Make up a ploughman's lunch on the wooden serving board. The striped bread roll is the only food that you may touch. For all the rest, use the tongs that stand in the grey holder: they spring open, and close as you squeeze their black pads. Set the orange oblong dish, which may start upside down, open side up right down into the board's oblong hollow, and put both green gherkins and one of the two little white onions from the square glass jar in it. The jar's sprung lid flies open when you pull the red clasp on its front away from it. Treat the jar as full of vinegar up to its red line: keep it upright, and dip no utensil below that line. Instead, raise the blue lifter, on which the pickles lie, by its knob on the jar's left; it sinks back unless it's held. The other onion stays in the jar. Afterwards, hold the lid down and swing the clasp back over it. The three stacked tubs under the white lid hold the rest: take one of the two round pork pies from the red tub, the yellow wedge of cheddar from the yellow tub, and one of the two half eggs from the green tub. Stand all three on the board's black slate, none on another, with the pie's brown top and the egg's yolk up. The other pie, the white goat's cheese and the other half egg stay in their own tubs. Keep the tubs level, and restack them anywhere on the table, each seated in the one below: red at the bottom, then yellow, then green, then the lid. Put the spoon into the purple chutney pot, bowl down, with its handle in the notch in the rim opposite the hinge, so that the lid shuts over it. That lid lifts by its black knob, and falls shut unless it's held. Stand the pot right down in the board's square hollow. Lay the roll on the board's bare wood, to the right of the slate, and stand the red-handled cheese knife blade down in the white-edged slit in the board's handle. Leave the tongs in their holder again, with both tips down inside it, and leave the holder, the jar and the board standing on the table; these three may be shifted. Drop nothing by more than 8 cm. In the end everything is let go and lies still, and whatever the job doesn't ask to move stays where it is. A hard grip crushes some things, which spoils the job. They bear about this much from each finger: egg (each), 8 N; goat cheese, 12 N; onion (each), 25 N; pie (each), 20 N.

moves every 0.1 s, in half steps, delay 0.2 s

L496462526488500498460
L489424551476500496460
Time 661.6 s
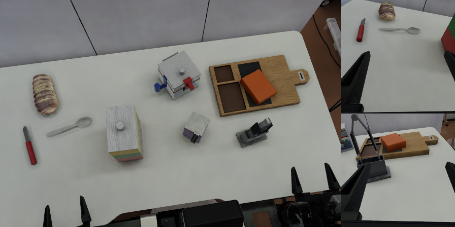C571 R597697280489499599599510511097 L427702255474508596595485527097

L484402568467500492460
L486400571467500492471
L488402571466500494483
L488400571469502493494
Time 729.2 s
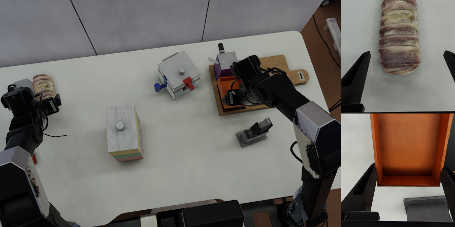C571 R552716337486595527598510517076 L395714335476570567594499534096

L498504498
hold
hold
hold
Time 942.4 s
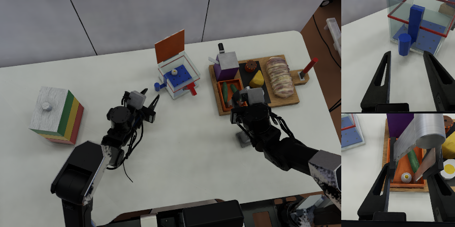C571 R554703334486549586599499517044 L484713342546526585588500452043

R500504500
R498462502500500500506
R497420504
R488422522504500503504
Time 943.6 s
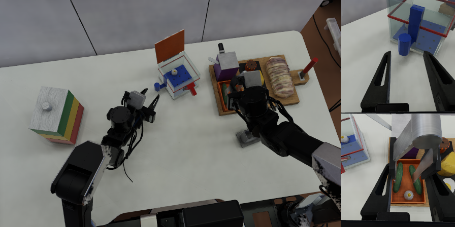C571 R550693342487549586599498516040 L484713342546526585588500452043

R491502515
R494502511
R497500506
hold
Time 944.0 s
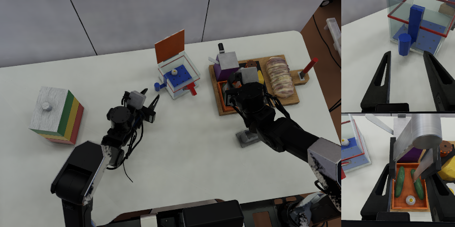C571 R548693345487550586599498516040 L484713342546526585588500452043

hold
hold
R512494476498494500500 L497480516500500500460
R527490448496490499500 L492460533502502500460
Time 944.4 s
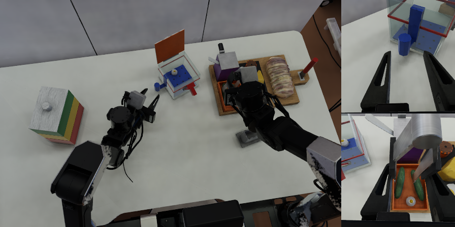C571 R548693345487550586599498516040 L484713342546526585588500452043

R539482436498490500500 L489442543504500499470
R542472432500492502500 L486434546507500497491
R542470430500492502500 L488438545
R540472430500490502500 L486442544
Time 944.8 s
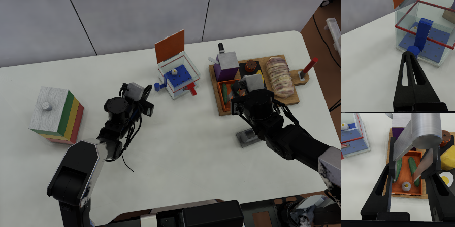C571 R552694337483553583597497522040 L483709347546528584588500452000

R540472430500490502500 L488444547
R540472434500490502500 L488446549506500499500
R537474439502492502500 L488454545507500497500
R528476456504496503500 L490474533
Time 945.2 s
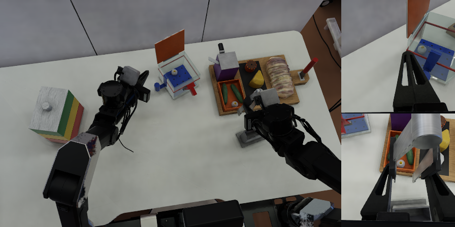C571 R559692324478557579596497529040 L481698355547526584587500451000

R520488465502496500500 L493484529
R515498470500494500500 L495484528
R515504472 L494482525
R514502476 L494484521
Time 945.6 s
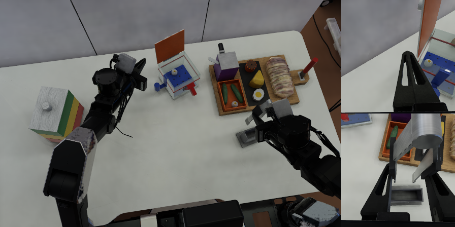C571 R564689317475556579594497533040 L479693361547524585587500451000

R511500482500498500500 L497488518
R509500483 L497490516
R509500485 L498492514
R509502485500498502500 L495494515
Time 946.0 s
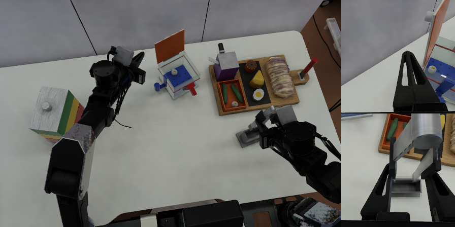C571 R566690313474557578594496534040 L478689365547524585587500452000

R509502485 L495494515
R508502489 L498496510
R505500493 L501498506
R503500496
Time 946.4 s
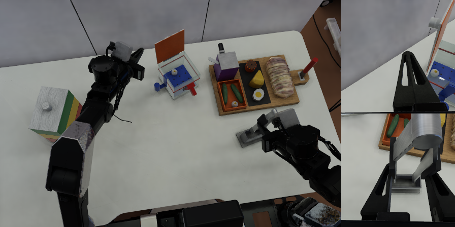C571 R567691311473558577594497535040 L477688367547524585588500452000

hold
hold
hold
hold
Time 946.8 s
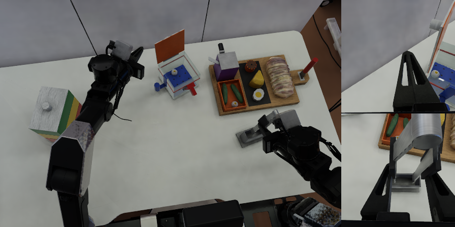C571 R567691310473557577594497535040 L477688368547524585587500452000

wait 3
R498522498500498498500
R497542495
R499540496
R498536498
R498534502
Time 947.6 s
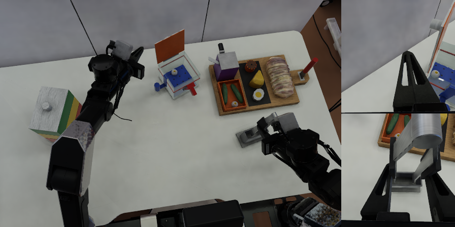C571 R567695310472557577593497536040 L477688368547524585587500451000

R500540500
R500528500
R500522500
R500518500
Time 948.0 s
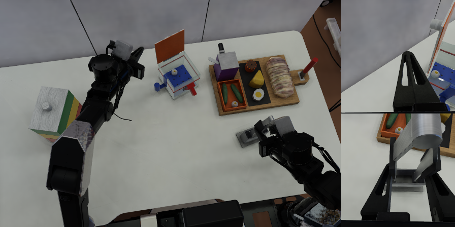C571 R567700310472557577593497536040 L477688368547524585587500451000

R500522500
R500522500
R500522500
R500520500
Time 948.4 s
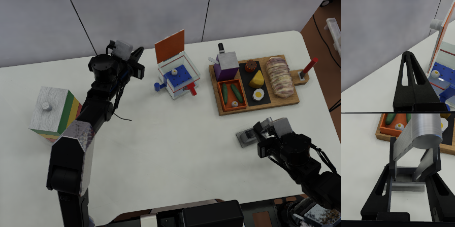C571 R567703310472557577593497537040 L477688368547524585587500451000

R500516500
R500510500
R500506502
hold
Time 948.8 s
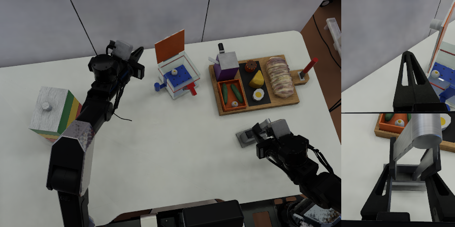C571 R567706309472557577593497537040 L477688368547524585587500451000

hold
hold
hold
hold
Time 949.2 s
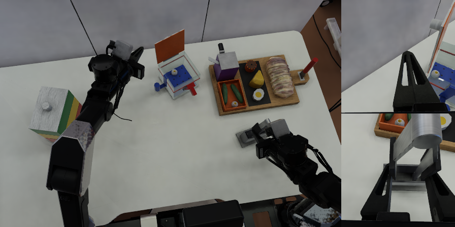C571 R567706310472557577593497537040 L477688368547524585587500451000

hold
hold
R500500500500500502532 L526502515
R500500500500500502532 L549504531
R500500500500500500520 L567506538
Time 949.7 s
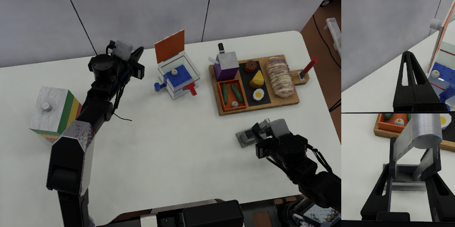C571 R567706310472557577593496536046 L477688368547524585588500452000

L565500499496502501500
L555488463493502503500
R507478481 L544482447493502503500
R514452464 L535482447495502503500
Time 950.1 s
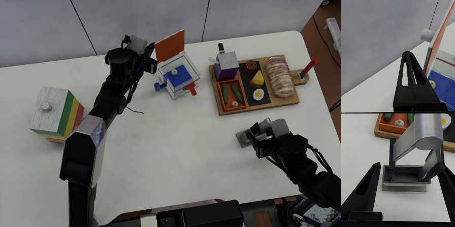C571 R567706310472557577593497536072 L487690372546527584588501452000

R513426458506500503500 L531496451491502503500
R504436474509498506500 L522504467494500501500
R499434484509496506500 L520508469493500503500
R502428488505496505500 L520516465493500503500
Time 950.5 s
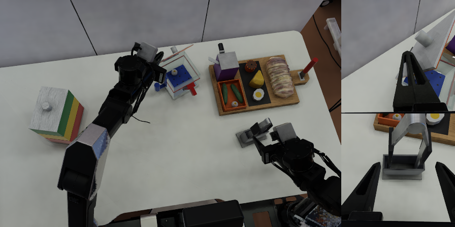C571 R570700304474559576594496535072 L493688363546532583587501451000

R502412490507498505500 L528520458491502503500
R501438494505500505500 L522512469494502501500
R491440503507498505500 L517518474495500503500
R486436508506496503500 L513526474493498503500
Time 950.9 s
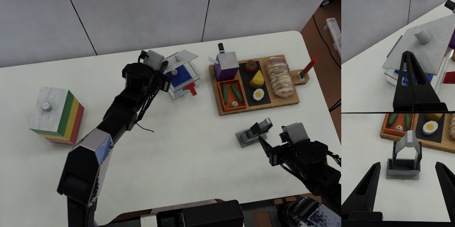C571 R570688302472557577593497537072 L497692357546537581587500451000

R480420513508496503500 L520538469491500505500
R461442526508494503500 L517538474491502505500
R441468537507492505500 L514534480493500503500
R432486543506492503500 L509536483493500503500
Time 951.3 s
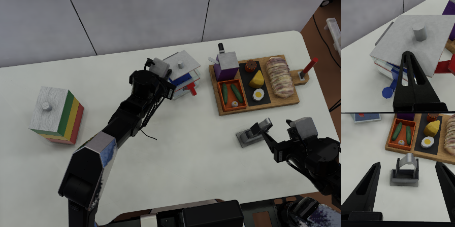C571 R568676303469552579593498538072 L500698353544542579587501451000

R429498545506494501460 L506528487
R427504544506494501460 L503520494
R428512542506494501460 L502514498
R451510528502496500461 L502512498
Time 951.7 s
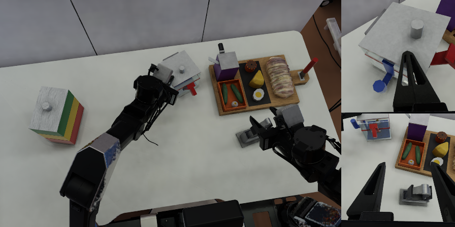C571 R556671311464546581591500541049 L501702351544545578587501451000

R453520528502494500473 L503512496
R443524535506494501491 L503514496
R434530541508494501500 L503516496496500501500
R455534525 L501514496
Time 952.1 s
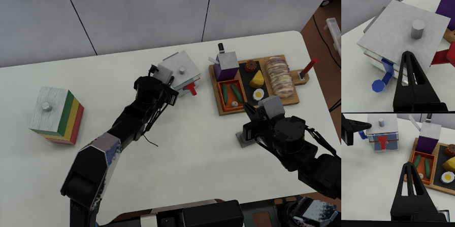C571 R547672317460541582590501544000 L501704351544545578587501451000

R462546522500496498500 L502508498
R459554523502496500500 L502506498
R453566528504496499500 L500508498
R468556519 L501508496
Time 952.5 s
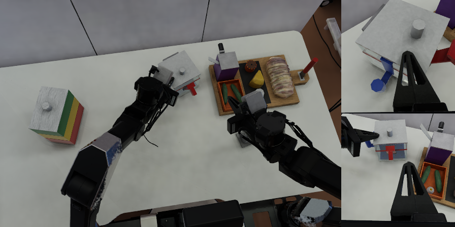C571 R538676323457536582589502546000 L501705350544545578587501451000

R473562514499496496500 L502506498
R473566516 L502504498
R471582517502496498500 L500504498
R480568511
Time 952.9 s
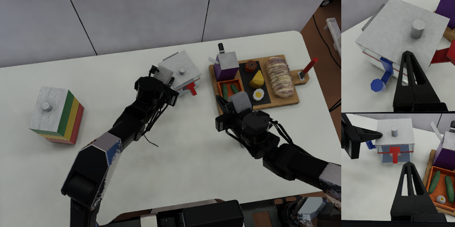C571 R532685327455533583588501547000 L501705350544546578587500451000

R480572509497498495500 L500504498
R476570512500498498500
R473578514500496498500
R482572509497496495500
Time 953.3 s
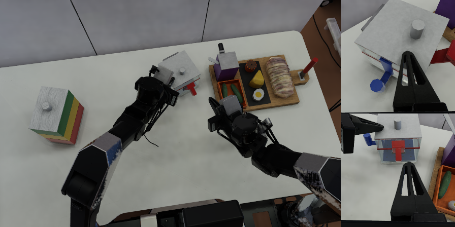C571 R528695329453531583587501549000 L501705350544546578587500451000

R484560511497498495500
R485546514
R485540514
R488538512501498496500
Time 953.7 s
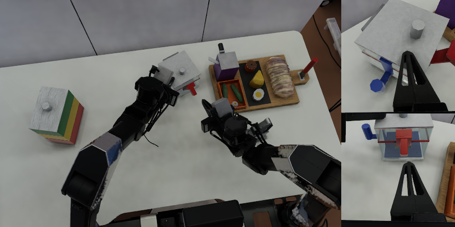C571 R524705331452530582587502550000 L501705350544546578587500451000

R488530510
R490526509
R493524507
R493520507
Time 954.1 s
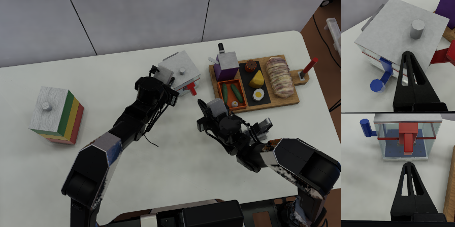C571 R522710333452530582586501551000 L501705350544545578587500451000

R492516509
R492514509
R495510507
R497504504
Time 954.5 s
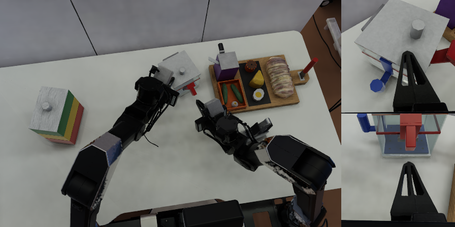C571 R521713334452531582586500551000 L501705350544545578587500451000

hold
hold
hold
R496496511
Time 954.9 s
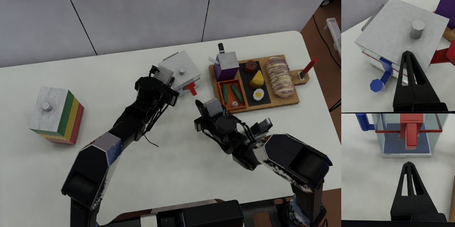C571 R520714335452531582586500551000 L501705350544545578587500451000

R493494519
R492494525
R492494525
R495490519
R496484513
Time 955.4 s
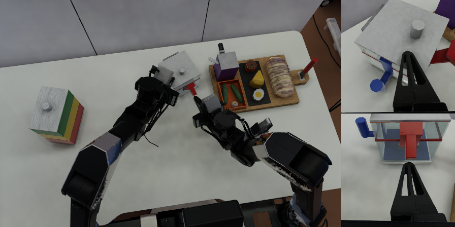C571 R519712338451530582586500551000 L501705350544545578587500451000

R496474511
R494468513
R494464513505500505500
R494462513505500505500
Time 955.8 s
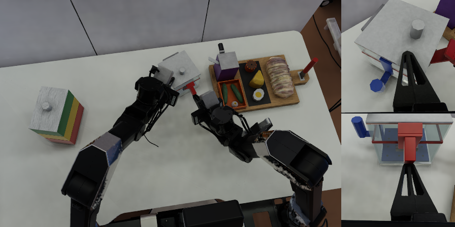C571 R518713340452534581586499551000 L501705350544545578587500451000

R496470510505500505500
R497474508505500505500
R497480504503500505500
R497480504
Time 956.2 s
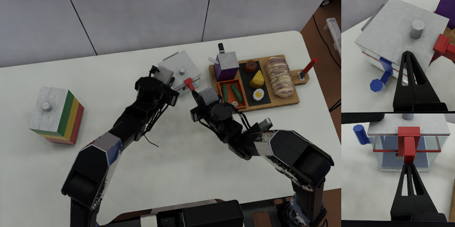C571 R517710341452533581586499551000 L501705350544545578587500451000

R499480504
R499482504505500505500
R500484502
R500488502
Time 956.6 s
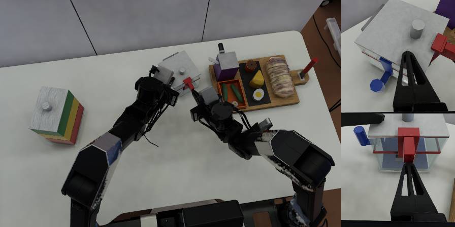C571 R517709342452533581586500551000 L501705350544545578587500451000

R498488502
R498490502
R498490502
R498490502
R514480478
R530470454
R543474436498502498500
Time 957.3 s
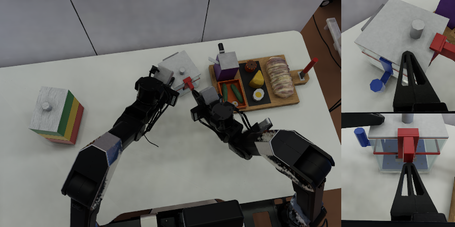C571 R517708342451531582586500551000 L501705350544545578587500451000

R533506451493500493500
R550490468491504492540 L485460479500498500500
R577474477490512490540 L470422460
R585460480491514492540 L451420455506490499540
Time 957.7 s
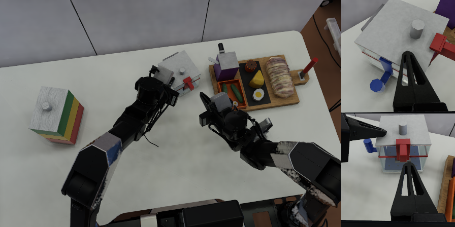C571 R523699335451526583586501550005 L501705350543546577587500451000

R577454487496514497539 L441424466515484494540
R573464488494512497526 L435440466515482493540
R552488493493508495512 L452450484515488494539
R552490493493510495500 L450448485515488494526
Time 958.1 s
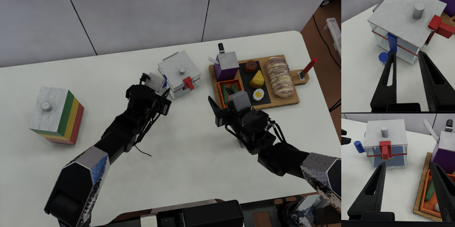C571 R536689332457528586590501544063 L493700340538551577590500456037

R559492490491510494500 L443448478517484495512
R571488490491512494500 L430448470517480495500
R552492493493508495500 L452448484515486493500
R558502492493510495500 L450450483515486494500
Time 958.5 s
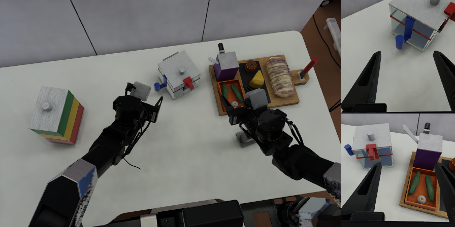C571 R546683331463528588592501538069 L483699334531549581593502464069

R567514489491512494500 L441450478517484495500
R581516490491514492500 L428448469517482495500
R561518490491510492500 L450446483517486495500
R563528490489512494500 L450450483517486495500
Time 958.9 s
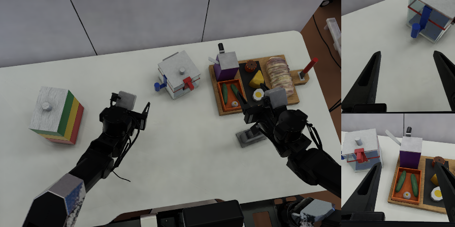C571 R556678330468527591595502533069 L473697328523548585596502473069

R569538489487512494500 L441452476517484495500
R583544490487514494500 L428452467517480495500
R562540492489512494500 L450446481517486495500
R564532491489514494500 L450450481517486495500
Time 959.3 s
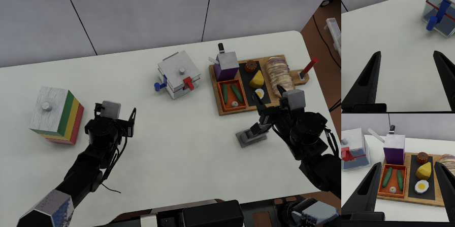C571 R567677329474528592596502527069 L462695322515546587598502482069

R567528489487512494500 L439452475517482497500
R581524490487516496500 L427452467517480497500
R562524492489514496500 L448450481517486497500
R539498495489510496500 L449454479515486496500
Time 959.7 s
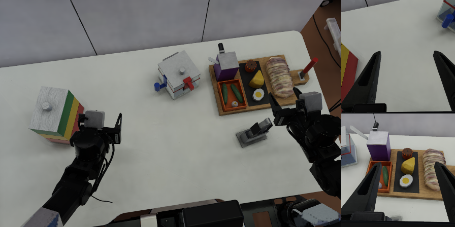C571 R578677328480529594598501521069 L452693316507543590600502491069

R519476495489504496500 L442456474515484496500
R515454496490502498500 L429454465517480497500
R511474496490502498500 L449454477519486497500
R506506499490502498500 L451446477516486499500
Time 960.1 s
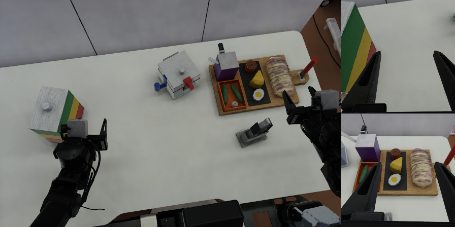C571 R585671327485530594599500516069 L442691310498542591600502501069

R502530498488500498500 L446438474516486499500
R500538500486500498500 L440428471518484499500
R500538498486500498500 L454432484518488501500
R500538498486500498500 L475428494516494503500
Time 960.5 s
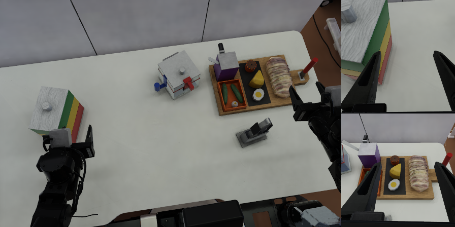C571 R586665327485528595599501515069 L432689304491541591600500510069

R500538498486500498500 L488424500514496502500
R500528500488500498500 L491420503516498501500
R500518502492500499500 L491426503516498501500
R500510502 L491434503516498503500
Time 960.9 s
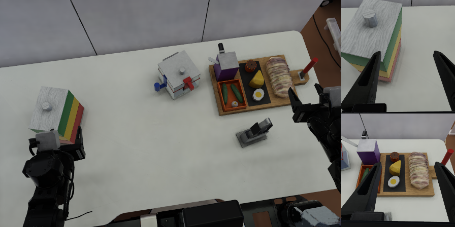C571 R586667326486531594599500515069 L428683302488540591599500513069

R500504502 L494438501516498503500
L494442501514498502500
L494444501514498500500
L494444501516498501500
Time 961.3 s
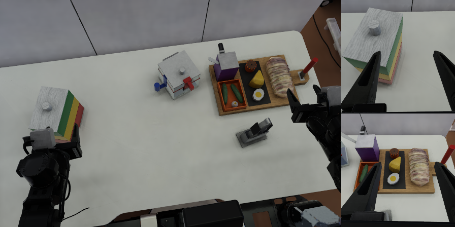C571 R586669327486533593599500515069 L428678301487540591599500514069

L492444501514498502500
L494450501514498502500
L494454501516498501500
L496460501514498500500
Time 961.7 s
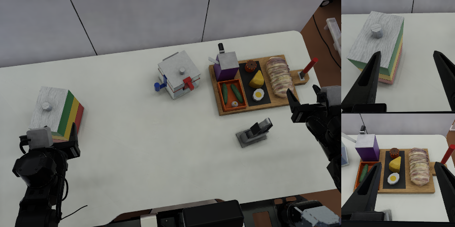C571 R586669327486534593599500515069 L427675301487540591599500514069

L496460501514498502500
L498460502514500502500
L496462501514500502500
L498470502512500502500
L498482500506500501500
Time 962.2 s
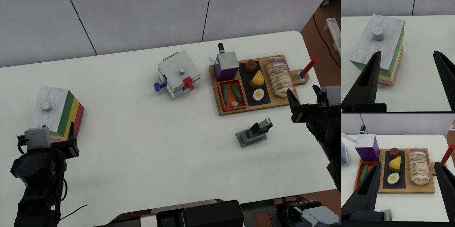C571 R586669327486534593599500515069 L427673301486538592599500515069

L500492500
L500494500
hold
hold
